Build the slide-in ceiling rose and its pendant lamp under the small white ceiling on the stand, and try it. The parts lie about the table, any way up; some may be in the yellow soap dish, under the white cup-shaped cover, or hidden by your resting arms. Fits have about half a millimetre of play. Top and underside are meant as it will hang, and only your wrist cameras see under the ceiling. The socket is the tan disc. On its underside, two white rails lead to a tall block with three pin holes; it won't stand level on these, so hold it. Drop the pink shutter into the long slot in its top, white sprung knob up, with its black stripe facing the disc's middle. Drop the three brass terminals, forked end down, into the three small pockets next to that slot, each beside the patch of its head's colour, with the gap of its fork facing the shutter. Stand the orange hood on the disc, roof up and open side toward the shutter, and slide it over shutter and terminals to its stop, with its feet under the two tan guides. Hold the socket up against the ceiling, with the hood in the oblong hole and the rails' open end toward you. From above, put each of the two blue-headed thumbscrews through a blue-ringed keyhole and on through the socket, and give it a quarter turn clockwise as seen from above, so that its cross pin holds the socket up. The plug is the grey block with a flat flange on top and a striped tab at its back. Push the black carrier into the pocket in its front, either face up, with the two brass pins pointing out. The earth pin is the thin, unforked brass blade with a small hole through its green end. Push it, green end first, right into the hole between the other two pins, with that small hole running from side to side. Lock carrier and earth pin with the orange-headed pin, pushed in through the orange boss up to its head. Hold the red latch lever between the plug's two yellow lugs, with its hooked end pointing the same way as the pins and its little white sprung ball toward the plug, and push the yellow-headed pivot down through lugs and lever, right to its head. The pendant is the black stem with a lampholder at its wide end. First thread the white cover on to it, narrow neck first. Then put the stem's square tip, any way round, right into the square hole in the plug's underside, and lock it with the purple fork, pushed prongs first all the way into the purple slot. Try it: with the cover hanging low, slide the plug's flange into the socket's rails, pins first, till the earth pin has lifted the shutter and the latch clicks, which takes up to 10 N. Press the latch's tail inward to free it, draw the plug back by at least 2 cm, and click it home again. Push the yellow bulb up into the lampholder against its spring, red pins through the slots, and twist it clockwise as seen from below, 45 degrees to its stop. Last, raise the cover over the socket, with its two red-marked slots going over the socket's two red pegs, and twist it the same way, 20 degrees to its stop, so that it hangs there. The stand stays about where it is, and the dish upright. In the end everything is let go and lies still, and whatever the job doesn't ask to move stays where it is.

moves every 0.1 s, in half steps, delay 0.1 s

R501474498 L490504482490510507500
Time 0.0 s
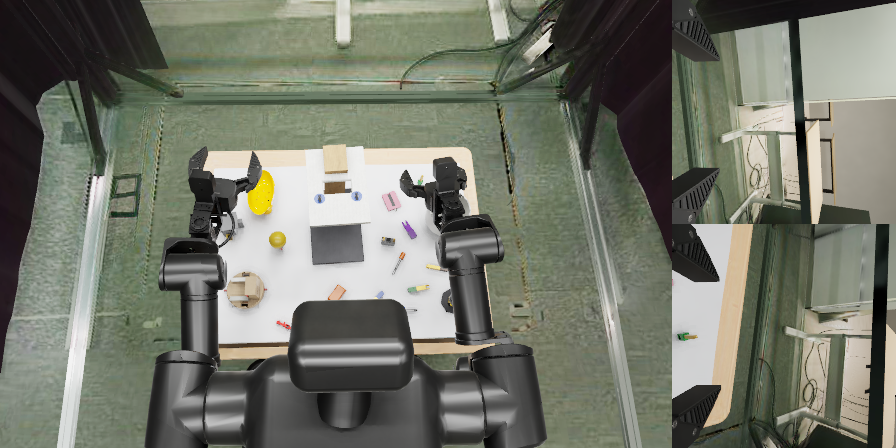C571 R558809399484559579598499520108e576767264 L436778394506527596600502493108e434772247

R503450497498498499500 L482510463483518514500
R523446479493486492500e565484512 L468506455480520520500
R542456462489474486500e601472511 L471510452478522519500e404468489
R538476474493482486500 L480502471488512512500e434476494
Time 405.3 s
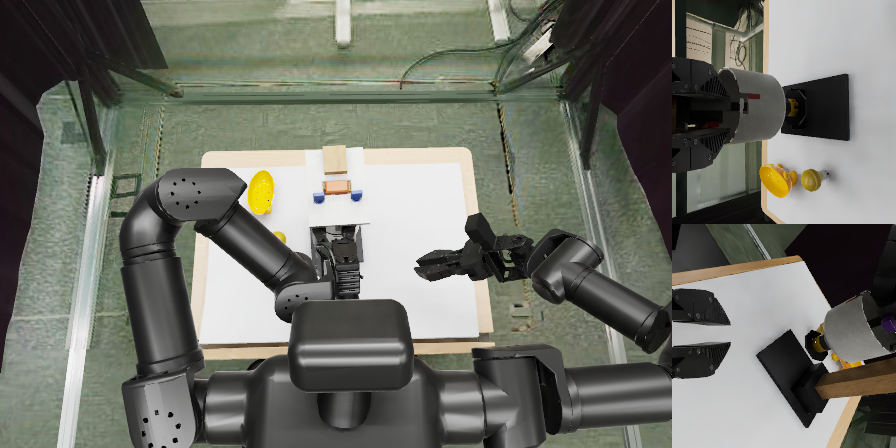C571 R550800327426567502534535587020e637705265 L499771342493570571400499491033e437683317

L501500494
L500500489
L500500489
L502500486
L503500484
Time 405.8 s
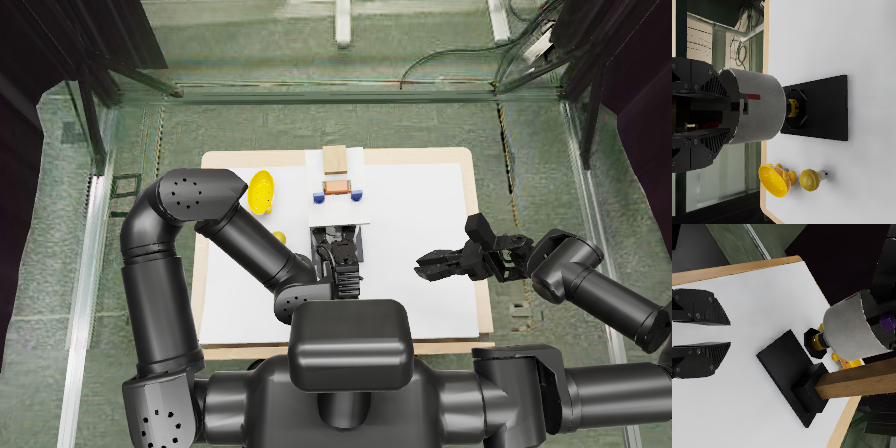C571 R550800327426567502534535587020e637705265 L499771341493570571400500491033e437683317

L502502486
L502502486
L502502481
L503500484
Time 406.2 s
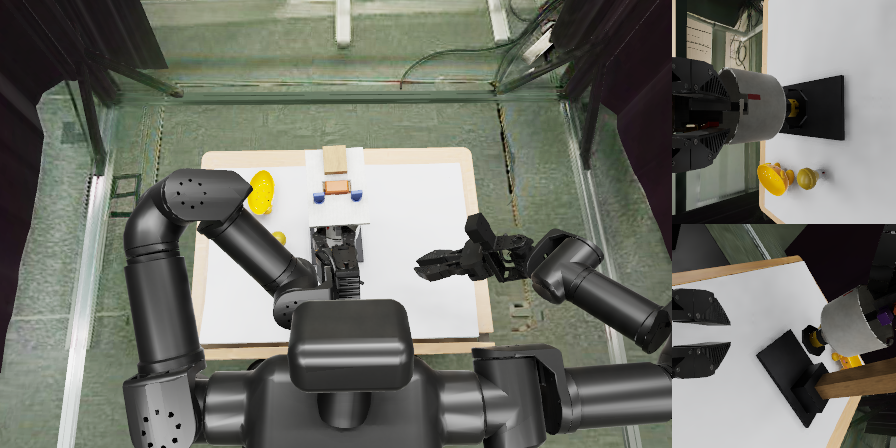C571 R550800327426567502534535587020e637705265 L500770339493570571400500490033e439683317

L502502486
L503502484
L502502486
L501502492
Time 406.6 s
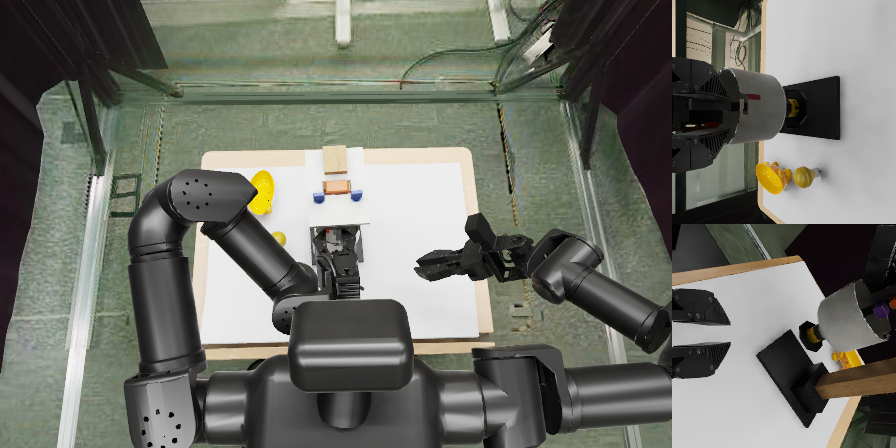C571 R550800327426567502534535587020e637705265 L500770337493570571400500490033e440683318

L502502495
L502502495
L502502496
L502502496
L502502496
L502502496
L502502496
L502500496
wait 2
L499502502
L499502506
L500502509
L500500511
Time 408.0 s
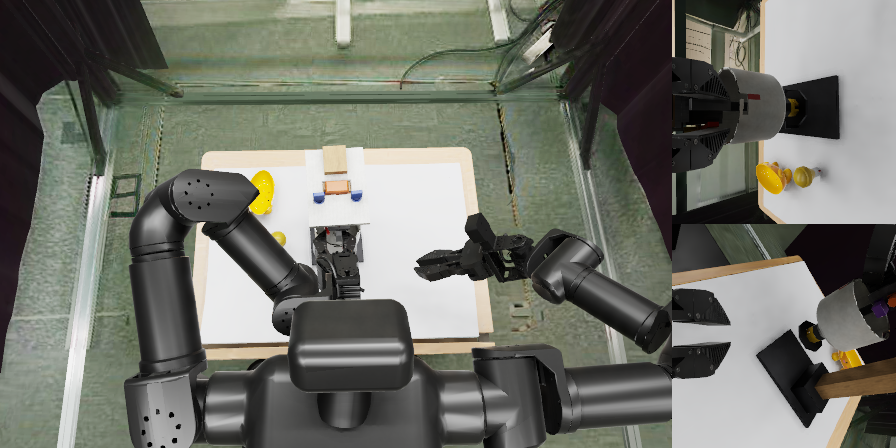C571 R550800327426567502534535587020e637705265 L500771336493570571400499491033e441683318

L500500515
L500500520
L500500500500500500490
L500500500
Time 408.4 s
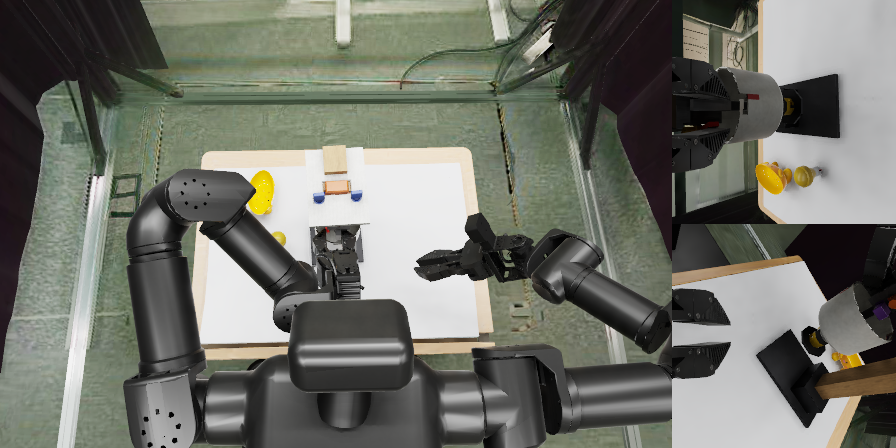C571 R550800327426567502534535587020e637705265 L500771337493571570400498492033e440683318

hold
hold
L499500502500500500515
L501500503500500500515
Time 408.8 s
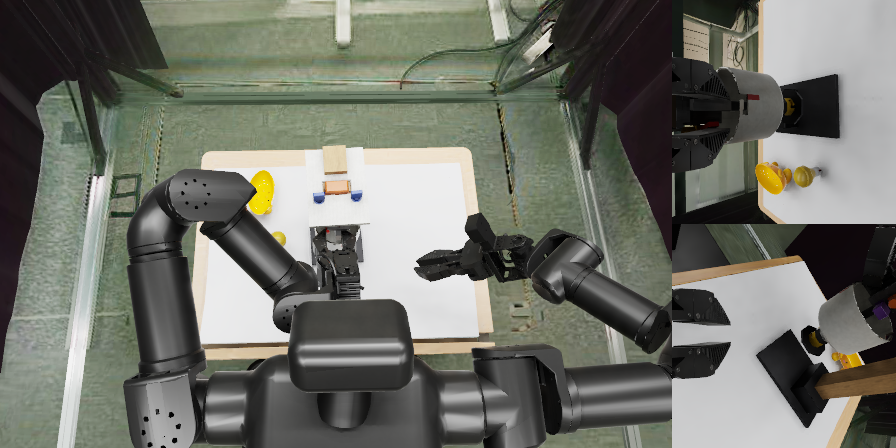C571 R550800327426567502534535587020e637705265 L500771337493571570400498492033e440683318

L501500503500500500512
L499500502500500500505
L499500502
hold
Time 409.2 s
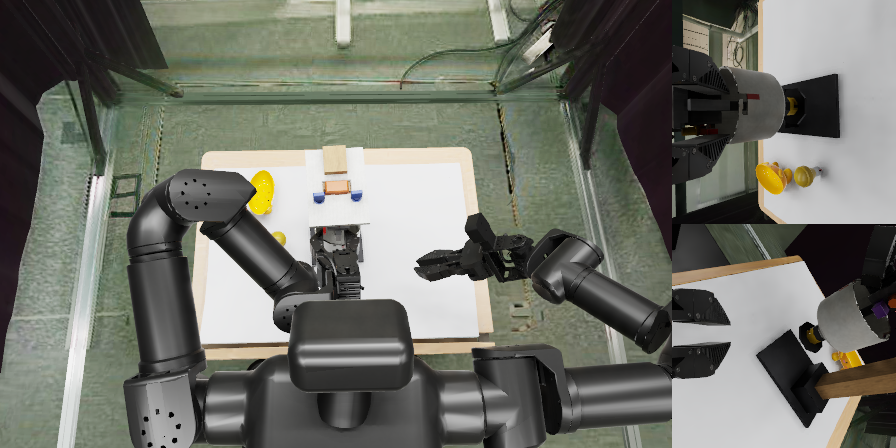C571 R550800327426567502534535587020e637705265 L500771337493571570400498492046e440683318

hold
hold
L497498492
L496496485501498498500
L496496485
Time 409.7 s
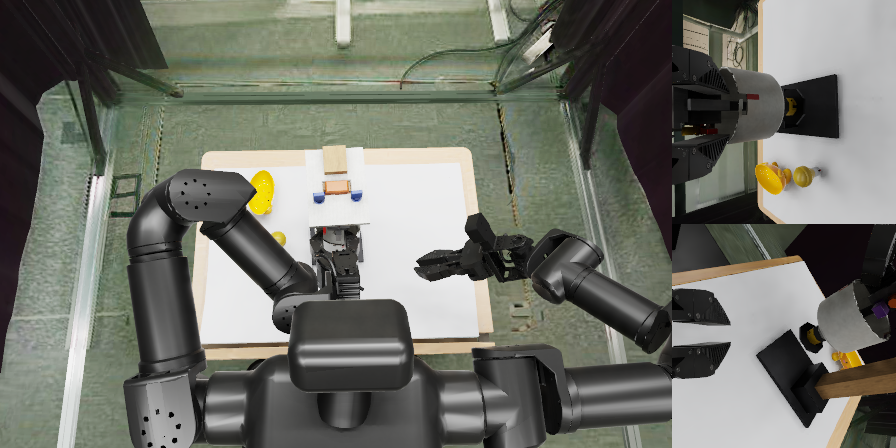C571 R550800327426567502534535587020e637705265 L500771336493571570400499492046e440683318

L503500493
L509500500
L510500502
L513500499
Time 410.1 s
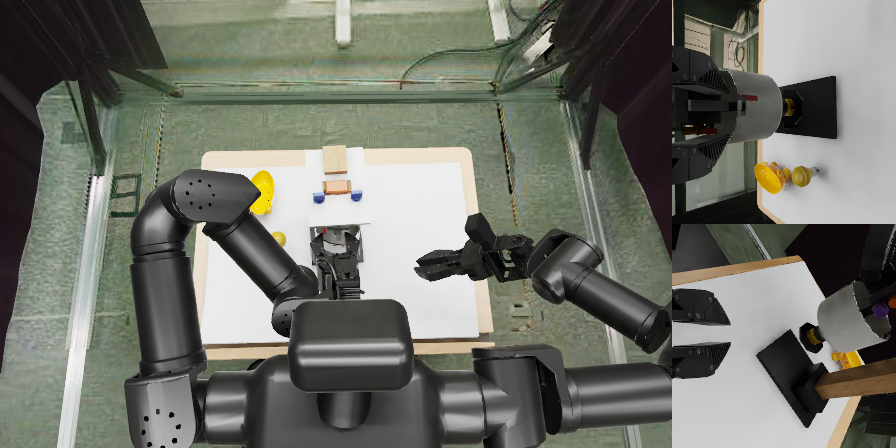C571 R550800327426567502534535587020e637705265 L500771335493570571400499491046e442683318

L515498500
L513498499
L509500500
L504500500
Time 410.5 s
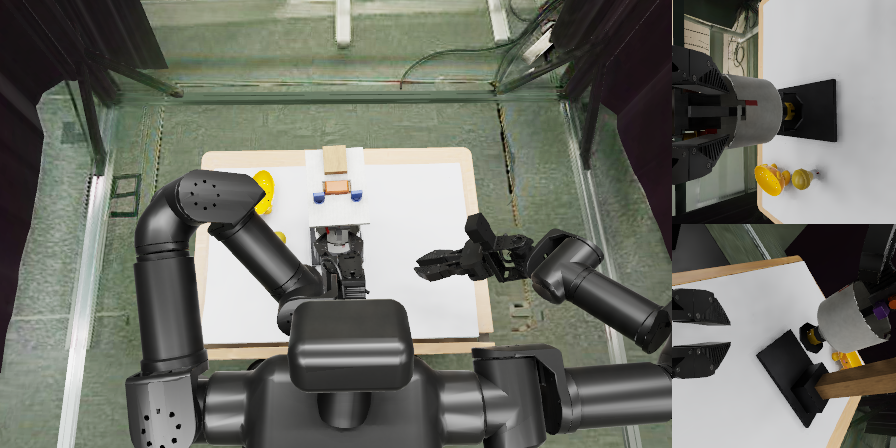C571 R550800327426567502534535587020e637705265 L502771335493570571400498491047e443684318

hold
hold
hold
L503498499501500498460
L503500499501500498460
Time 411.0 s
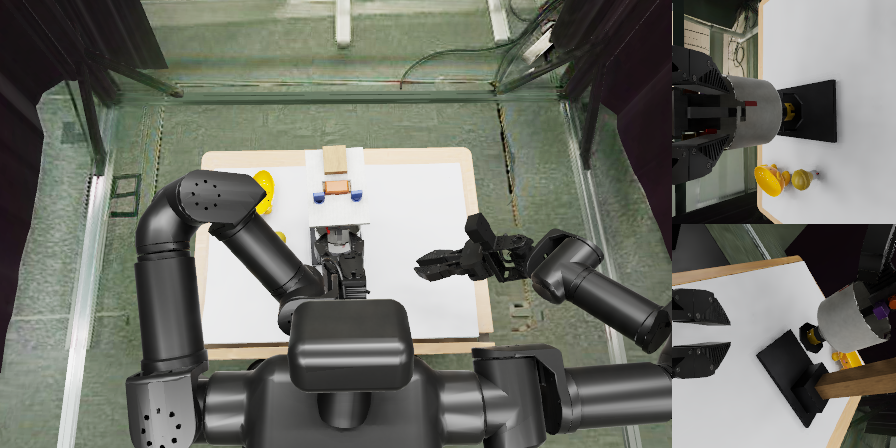C571 R550800327426567502534535587020e637705265 L502771335492571570400498491043e443684318

L503500499501500498461
L508498501501502498470
L508498501501502498470
L508498501501502498470
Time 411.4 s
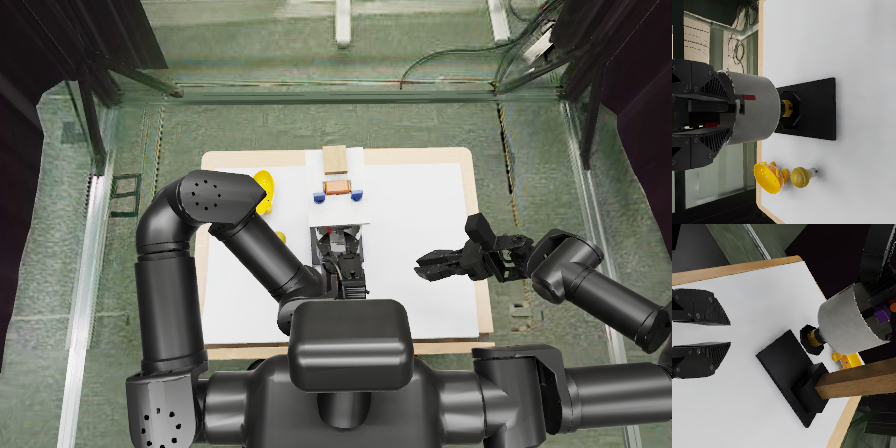C571 R550800327426567502534535587020e637705265 L502771335491571570401498490031e443684318

L508498501
L508498501
L508498501
L508498501
L508498501
L508498501
L508498501
L508498501
L508498501
L508498501
L508498501
L508498501
L508498501
L501498498501502498517
L495498496501502498517
L491498496501502498515
L484500497500500500506
L487500494
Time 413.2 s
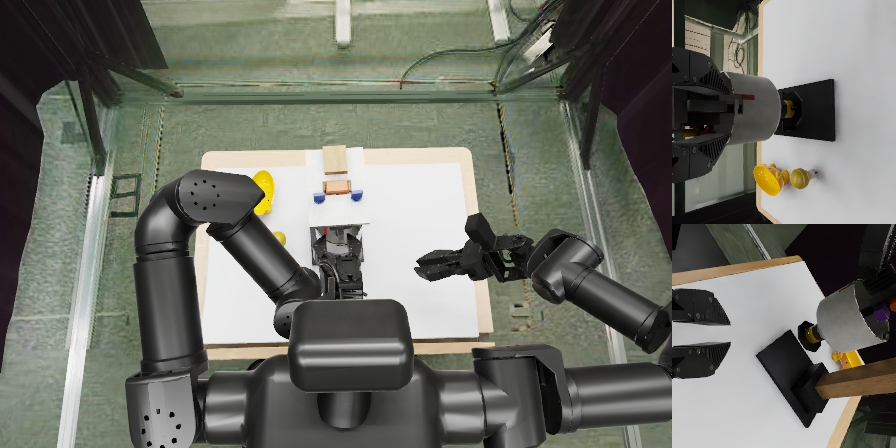C571 R550800327426567502534535587020e637705265 L501771334493571571400499491045e443684318

L493500492
L494500495
L496500498
hold
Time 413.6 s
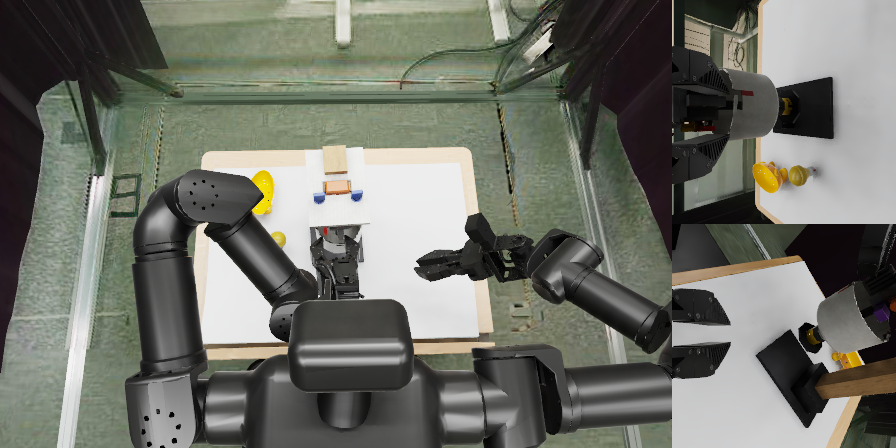C571 R550800327426567502534535587020e637705265 L500771333493571570400500491046e442684318

hold
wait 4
L504500502
L508502501502498501500
L512500503
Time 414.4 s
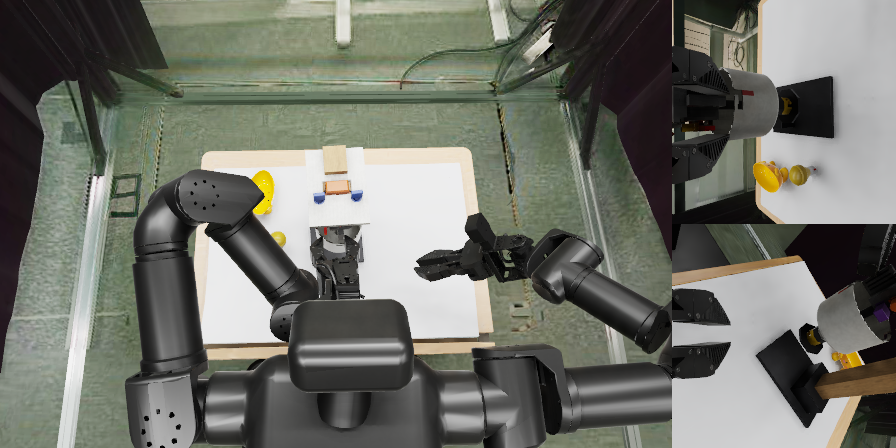C571 R550800327426567502534535587020e637705265 L500771333493570571400499491046e443684318

L515502505
L514502504499498497500
L516502503
L511500500
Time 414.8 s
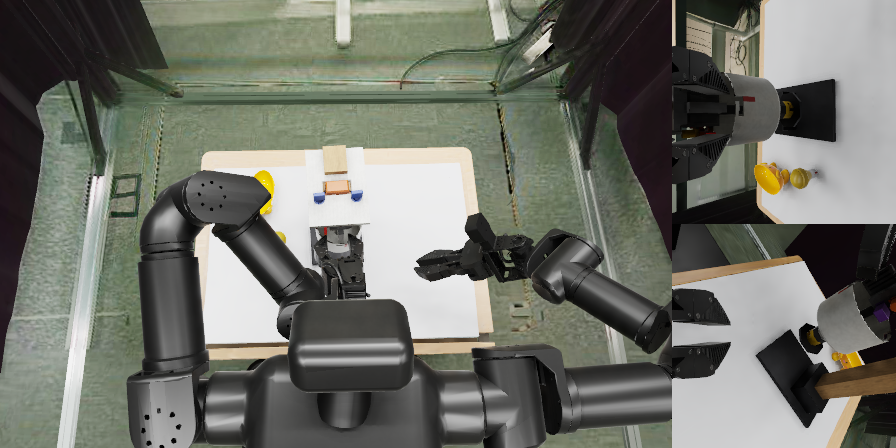C571 R550800327426567502534535587020e637705265 L502771334492570571401499489046e445684318

L506500501e509496500
Le509496500
hold
hold
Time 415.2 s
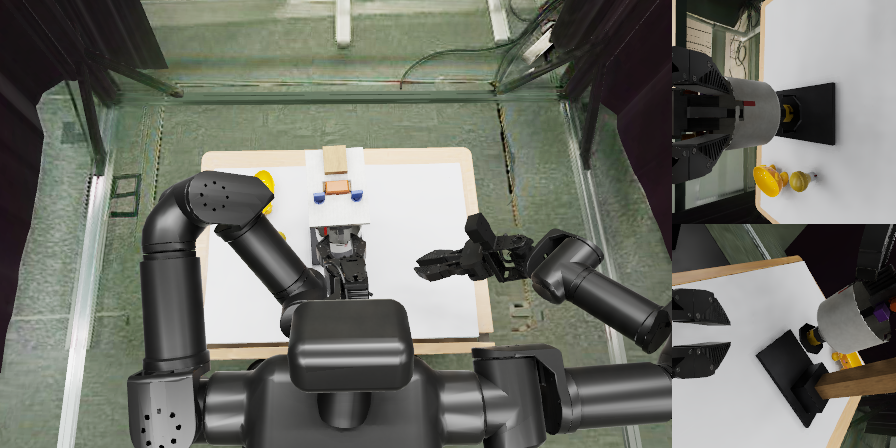C571 R550800327426567502534535587020e637705265 L503771334492570571401500489046e446684318

hold
L501500503499500502460
L501500507499500502460
L504498506500500500462
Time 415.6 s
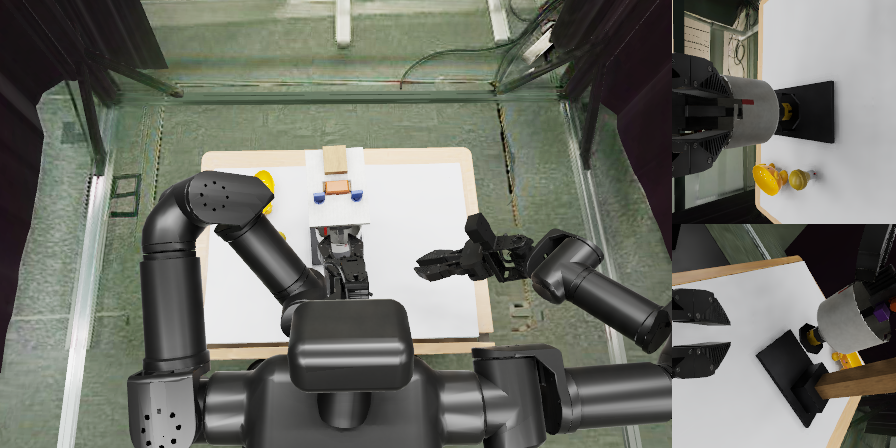C571 R550800327426567502534535587020e637705265 L503771334492570570401499490028e446684318

L502498505501500498481
L501498503501498498488
L501498503501498498488
L501498503502500501488
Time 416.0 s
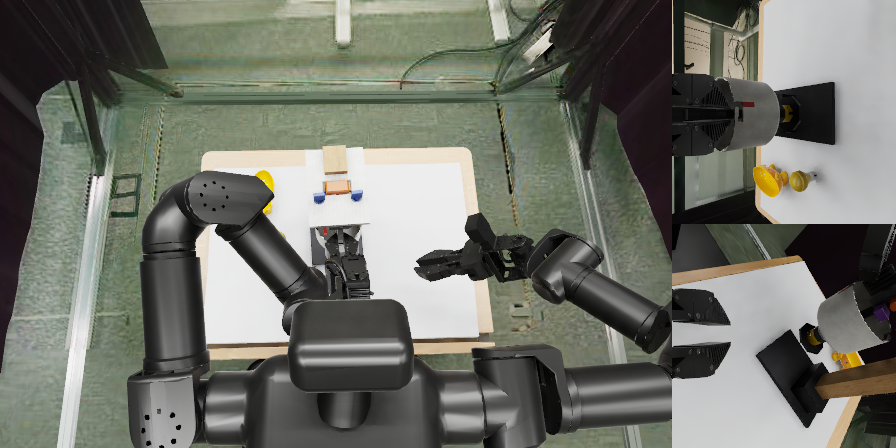C571 R550800327426567502534535587020e637705265 L504771335492571570401499489012e446684318

hold
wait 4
L499500506
L499500508499500497490
L498500514
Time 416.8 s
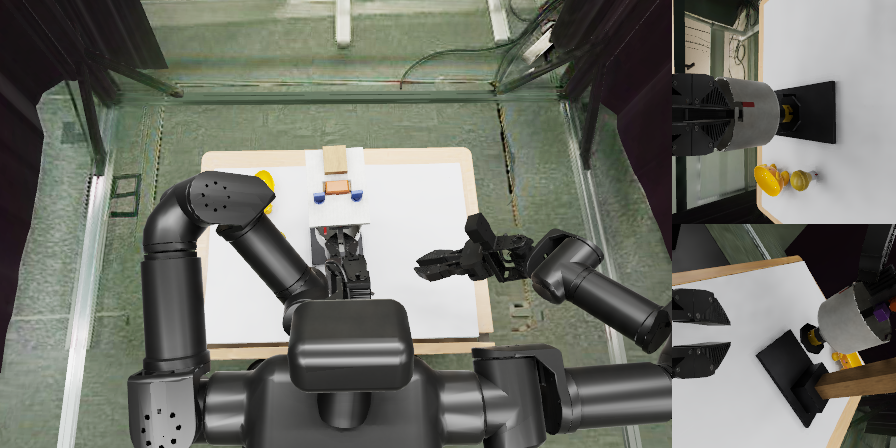C571 R550800327426567502534535587020e637705265 L504771335491570571401498490012e447684318

L499500517
L499500513
L499500513
L499500517
